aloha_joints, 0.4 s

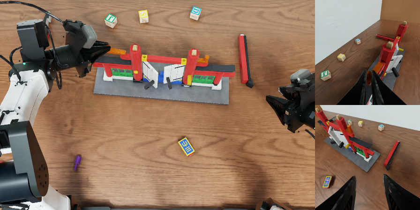R joints -29 69 50 -40 -53 -47, 300 -265 210, 66 53 -53, 58 -81 -9, 43. L joints 8 102 66 -8 63 41, 436 169 196, 47 -82 -33, -87 -49 -1, 11. Camera 31 37 885, 33 -1 -94, 1 -100 1
[0.134, 1.782, 1.151, -0.134, 1.093, 0.711, 0.11, -0.509, 1.206, 0.877, -0.701, -0.921, -0.812, 0.47]

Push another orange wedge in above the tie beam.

[0.132, 1.784, 1.138, -0.126, 1.105, 0.713, 0.00, -0.555, 1.270, 0.930, -0.738, -0.984, -0.980, 0.48]
